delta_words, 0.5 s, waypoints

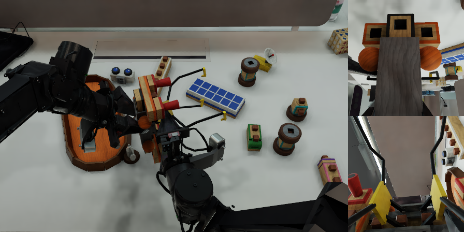R -23 537 380, -26 -1 96, -2 100 1, 87. L -82 536 399, 68 71 18, -26 1 96, 40. Camera 698, -1 79 61, 100 2 0

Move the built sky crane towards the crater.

R right 56 down 14 near 61 tipnear 2 ccw 1 tipright 18 close 31 L left 59 up 81 near 1 tipaway 20 cw 9 tipleft 12 close 13
